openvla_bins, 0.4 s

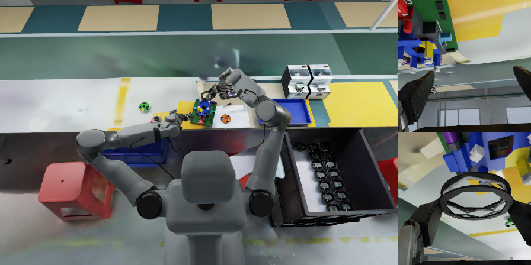R 45 -237 1391, -52 16 84, -45 78 -43, 69. L -96 -129 1324, 16 -40 90, -98 -17 10, 83. Camera 1257, 0 -47 -88

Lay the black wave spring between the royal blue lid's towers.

120 145 122 129 113 106 145 128 128 128 128 128 128 211
